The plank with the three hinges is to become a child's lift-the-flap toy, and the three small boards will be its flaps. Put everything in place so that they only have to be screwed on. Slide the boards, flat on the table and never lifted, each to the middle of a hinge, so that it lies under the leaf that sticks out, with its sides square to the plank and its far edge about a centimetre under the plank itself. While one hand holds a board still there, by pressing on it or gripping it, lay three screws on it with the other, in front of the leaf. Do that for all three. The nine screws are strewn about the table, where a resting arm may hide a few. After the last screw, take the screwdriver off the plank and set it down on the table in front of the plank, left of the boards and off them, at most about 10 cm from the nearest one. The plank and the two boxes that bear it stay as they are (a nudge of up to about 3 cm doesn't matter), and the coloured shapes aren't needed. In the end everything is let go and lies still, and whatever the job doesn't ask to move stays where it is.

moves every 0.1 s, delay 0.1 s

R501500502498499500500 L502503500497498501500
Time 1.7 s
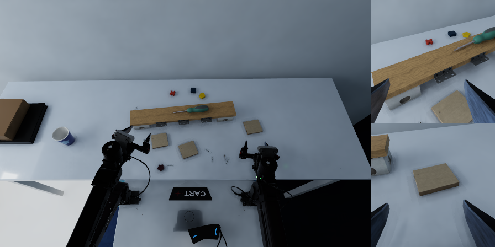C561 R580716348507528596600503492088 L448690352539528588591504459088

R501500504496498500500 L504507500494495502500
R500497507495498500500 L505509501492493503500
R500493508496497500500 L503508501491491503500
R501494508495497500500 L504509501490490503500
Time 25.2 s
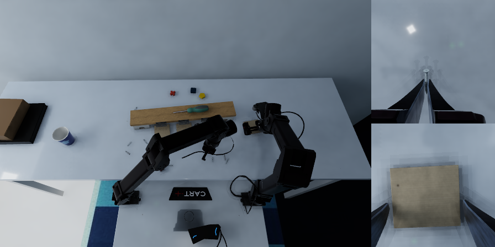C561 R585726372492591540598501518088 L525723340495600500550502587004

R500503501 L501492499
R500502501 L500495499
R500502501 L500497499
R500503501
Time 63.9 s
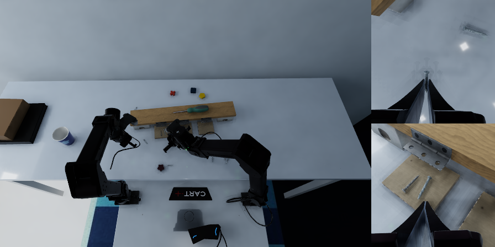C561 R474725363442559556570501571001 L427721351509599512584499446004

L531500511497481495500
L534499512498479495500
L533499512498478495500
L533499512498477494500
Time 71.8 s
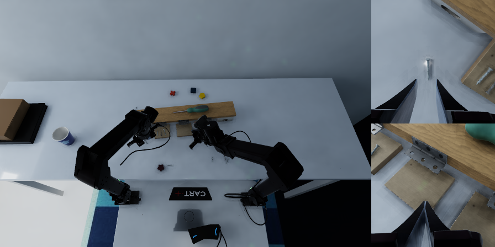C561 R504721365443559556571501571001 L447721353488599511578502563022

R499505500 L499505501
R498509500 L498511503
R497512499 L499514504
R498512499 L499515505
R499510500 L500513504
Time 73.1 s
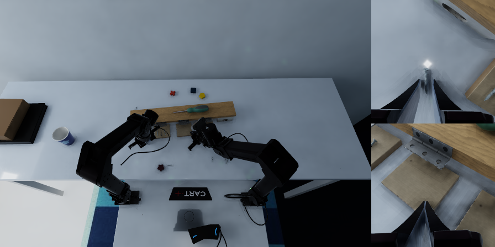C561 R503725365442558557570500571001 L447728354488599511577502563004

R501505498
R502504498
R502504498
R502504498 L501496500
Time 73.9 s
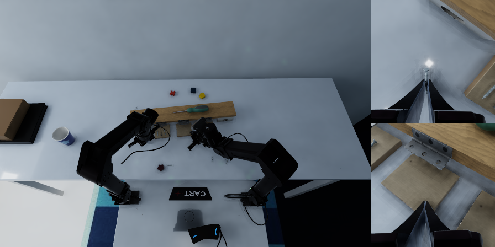C561 R503725365442558557570501571001 L446726354488599510578503563004

R501503499 L502489498
R501503499 L502489498
R501503499 L502489498
R501503499 L503490499
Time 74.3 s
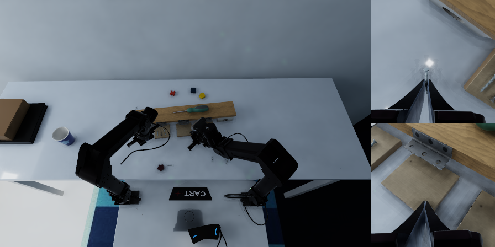C561 R503725365442558557571501571001 L446723353488599510578503563004

R501503499 L502494499
R501503499 L502496499
R501503499 L502497500
R501502499 L501497500
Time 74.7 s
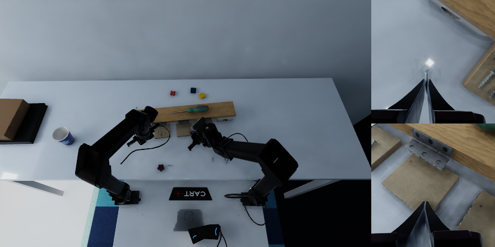C561 R503725365442558557571501571001 L447722353488599510578503562004

R501503499 L501497500
R501503499 L501497500
R501503499 L502498500
R501503499
R501503499
R501503499
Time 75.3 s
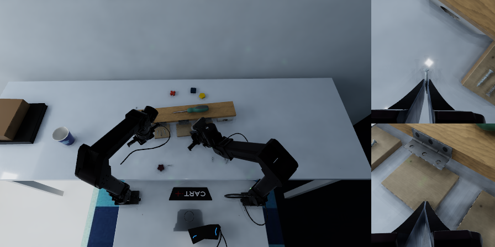C561 R503725365442558557571501571001 L447721353488599510578503563004

R501503499
R501503499 L509499502501502498500
R501503499 L518498504502504496500
R501503499 L530498507504506493500
R501503499 L536500509504508492500
R501503499 L532500508503507493500
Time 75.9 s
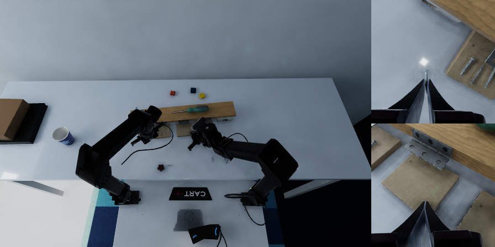C561 R503725365442558557571501571001 L456720355496599515582495557004

R501503499 L532500509503507493500
R501503499 L535499510503508492500
R501503499 L540499510504509491500
R501502499 L541499510504509491500
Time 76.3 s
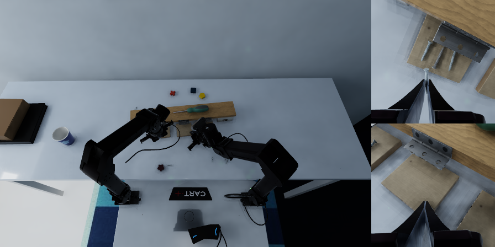C561 R503725365442558557571501571001 L469720358507598518586485549004

R501503499 L541499511503510491500
R501503499 L539499511503510491500
R501503499 L537499510503510491500
R501503499 L534499509502509492500
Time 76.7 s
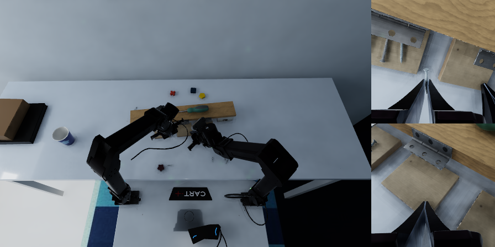C561 R503725365442558557571501571001 L483720362519596520589474538004

R501503499 L529499508502507493500
R501503499 L518499505501505495500
R501503499 L515499504501504496500
R501503499 L515500505501504496500
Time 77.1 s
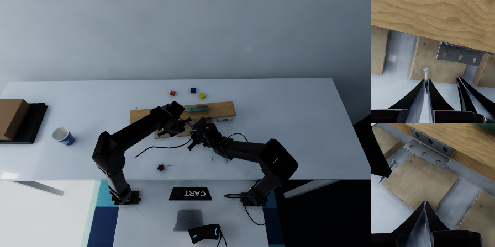C561 R503725365442558557571501571001 L490719364527594519589468533004

R501503499 L515500505502504496500
R501503499 L514500504501504497500
R501503499 L512499504501504497500
R501503499 L510500503501503497500
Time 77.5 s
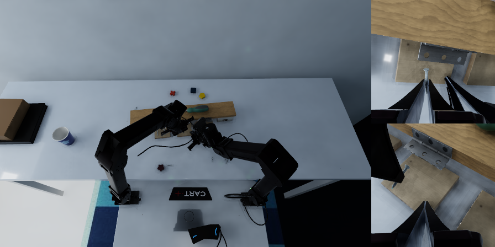C561 R503725365442558557571501571001 L495719365531593519589465529004

R501503499 L510500503501503498500
R501503499 L511500504501503498500
R501503499 L510500503501503498500
R501503499 L506500502501502498500
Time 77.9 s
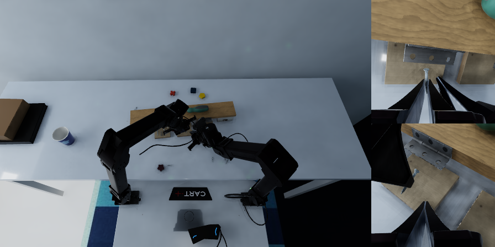C561 R503725365442558557571501571001 L498719366533593518589463527004

R501503499 L504500502
R501503499 L502500502
R501503499 L502500502
R501503499 L502500501
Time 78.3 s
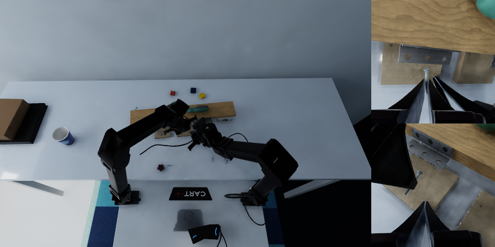C561 R503725365442558557571501571001 L498719366534592518589462526004

R501503499
R501502499
R501503499
R501503499
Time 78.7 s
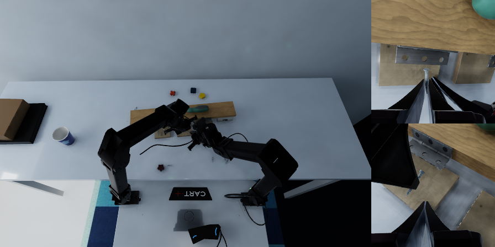C561 R503725365442558557571501571001 L499719366534592519589462526004

R501503499
R501503499 L500505501
R501503499 L500508502
R501503499 L501507502
R501503499 L501506502
R501503499 L501506502
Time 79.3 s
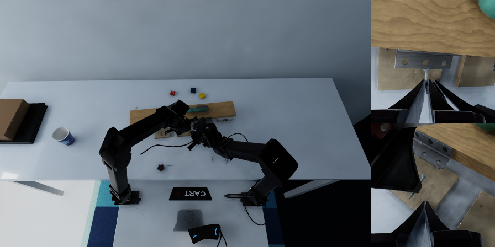C561 R503725365442558557571501571001 L499722367534592519589462525004

R501503499 L500506501
R501503499 L500505500
R501503499 L500504501
R501503499 L500503501
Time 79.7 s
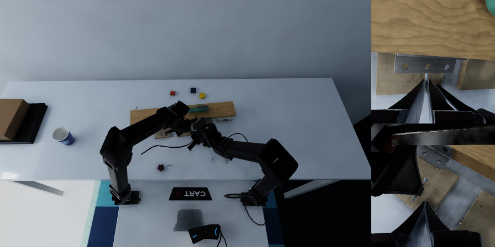C561 R503725365442558557571501571001 L499724367534592519589462525004

R501503499
R501503499
R501503499
R501503499
R501503499
R501503499
R501503499
R501503499 L500500500500501500509
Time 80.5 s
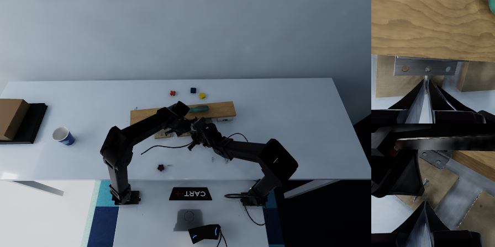C561 R503725365442558557571501571001 L499724367534592519589462525004

R501503499 L500500500500501500509
R501503499 L500500500500500500506
R501503499
R501503499
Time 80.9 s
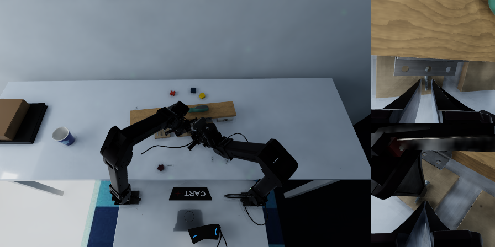C561 R503725365442558557571501571001 L499724367535592518589462525012

R501502499
R501503499 L500491498
R501503499 L500482496
R501503499 L489479496500495502500
R501503499 L479481496500490503500
R501503499 L467487493499485505500
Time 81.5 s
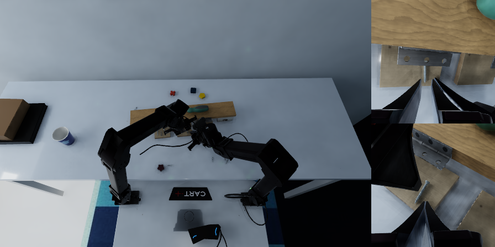C561 R503725365442558557571501571001 L497718365533592520588463529012

R501503499 L461491492498482507500
R501503499 L472495495499487505500
R501503499 L478496491499486505500
R501503499 L478496486498483506500
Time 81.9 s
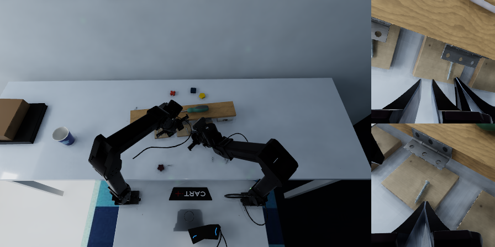C561 R503725365442558557571501571001 L486716363523594523584468545012

R501503499 L477496482497479507500
R501502499 L480498479497478507500
R501503499 L482500477496478507500
R501503499 L484499476496477507500
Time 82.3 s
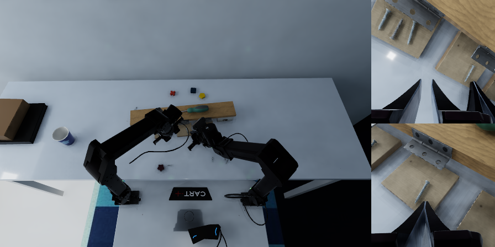C561 R503725365442558557571501571001 L480715356510597524572477565012

R501502499 L484499475496477507500
R501503499 L484500475496477507500
R501503499 L484500475495477507500
R501502499 L485500474495477506500
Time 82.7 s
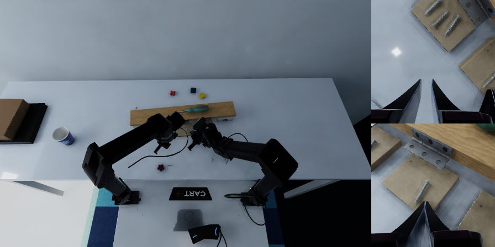C561 R503725365442558557571501571001 L476715347497598519554486583012

R501503499 L489501473495478506500
R501503499 L492503472495478505500
R501503499 L498507470494479505511
R501503499 L502509470494481505511
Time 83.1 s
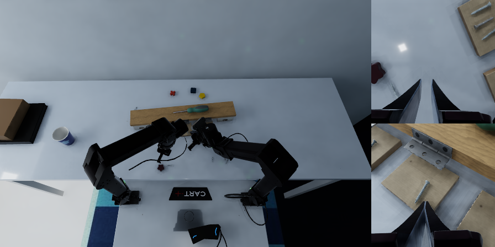C561 R503725365442558557571501571001 L475715337488599512531492595016

R501503499 L503508475495485504506
R501503499 L503506480496488503500
R501503499 L504506484497491502500
R501503499 L504505485497493502500
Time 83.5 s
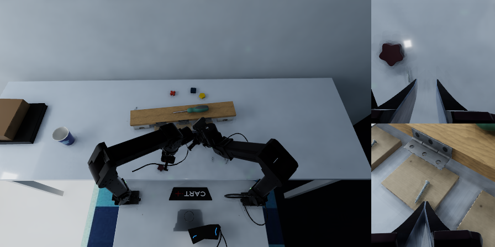C561 R503725365442558557571501571001 L478718330485599505517497599022

R501503499 L503504488498494502500
R501503499 L501504490498495502500
R501503499 L500503491498495502500
R501503499 L500503491498496502500
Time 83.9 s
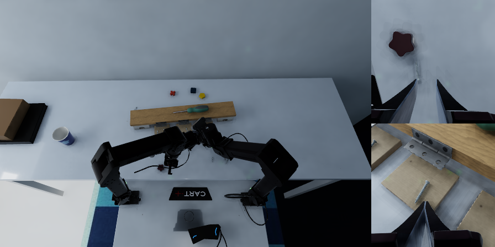C561 R503725365442558557571501571001 L480720327484599503511499599022

R501503499 L500503491498496502500
R501503499 L501503491498496502500
R501503499 L499502494498498502500
R501503499 L498500496
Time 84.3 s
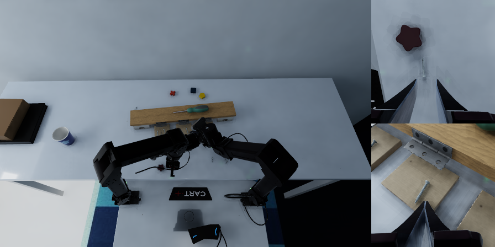C561 R503725365442558557571501571001 L481721324484599501507500600022

R501503499 L497499498
R501503499 L497499498
R501503499 L496499498
R501503499 L496499498
R501502499 L497500498
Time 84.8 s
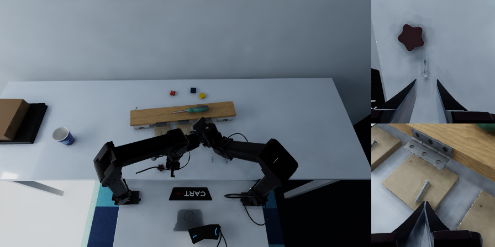C561 R503725365442558557571501571001 L481721324483598500507501600022

R501502499
R501503499
R501503499
R501503499 L499506499
R501503499 L497511498500499500500
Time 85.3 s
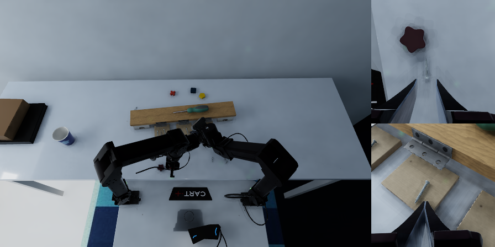C561 R503725365442558557571501571001 L480721324482598500507502600022

R501503499 L497514498
R501503499 L499515499501498499500
R501503499 L501512500
R501503499 L501510501
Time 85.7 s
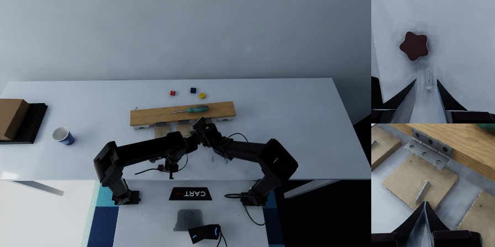C561 R503725365442558557571501571001 L479726323482598499505502600022

R501503499 L501507501
R501503499 L501506501
R501503499 L501504501
R501503499 L501502501
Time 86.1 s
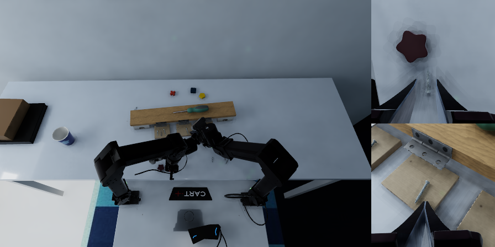C561 R503725365442558557571501571001 L479728323482598500505501600022

R501503499 L500501500500500500484
R501503499 L500501500500500500484
R501503499 L500501500500500500492
R501503499
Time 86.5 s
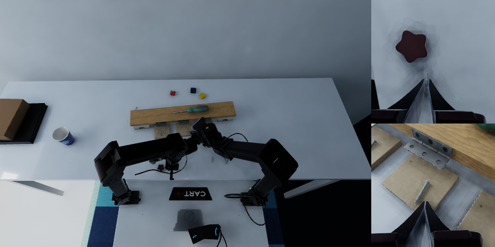C561 R503725365442558557571501571001 L479728323482598500505501600005

R501502499
R501503499
R501503499 L500496500
R501503499 L501492500
R501503499 L502482500
R501503499 L504474500
R501503499 L502481499
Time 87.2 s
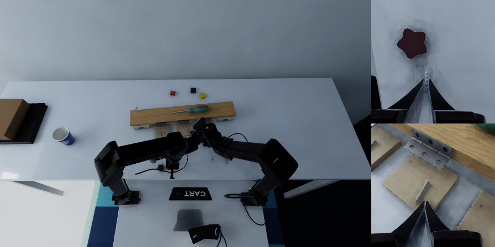C561 R503725365442558557571501571001 L480723324483598500505501600005

R501503499 L499491498
R501503499 L498497498
R501503499 L500497499
R501503499 L500497499
